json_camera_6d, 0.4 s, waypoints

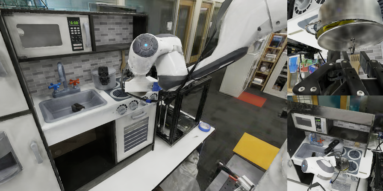R -41 -94 759, -14 13 98, -99 2 -15, 25. Camera 904, 5 -87 -48
{"arm": {"position": [-0.041, -0.094, 0.759], "rotation": [0.038, 0.992, -0.124, -0.989, 0.019, -0.147], "gripper": 0.025}}

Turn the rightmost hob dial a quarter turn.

{"arm": {"position": [0.057, -0.096, 0.741], "rotation": [0.113, 0.994, 0.005, -0.977, 0.112, -0.179], "gripper": 0.025}}
